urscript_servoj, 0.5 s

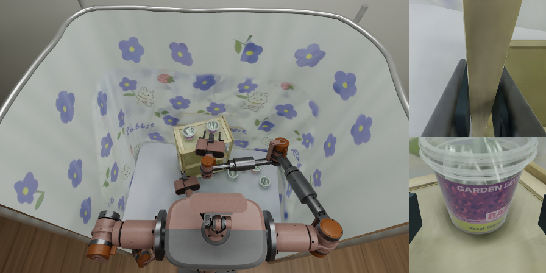R joints -18 104 0 -86 2 106 93, 546 0 453, 94 -9 -34, -10 -99 -1, 72. L joints -78 -97 148 -84 76 75 -89, 446 174 134, 84 27 -47, 31 -95 0, 10. Camera -133 40 1549, 52 0 -86, 2 -100 1
servoj([-0.3198, 1.8205, 0.0040, -1.5092, 0.0274, 1.8569, 1.6172]) # right
rq_move(19) # right
servoj([-1.3654, -1.6895, 2.5774, -1.4597, 1.3304, 1.3021, -1.5575]) # left
rq_move(222) # left

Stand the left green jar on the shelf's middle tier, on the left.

servoj([-0.3347, 1.7463, -0.0781, -1.8805, 0.0401, 2.0688, 1.6844]) # right
rq_move(20) # right
rq_move(243) # left
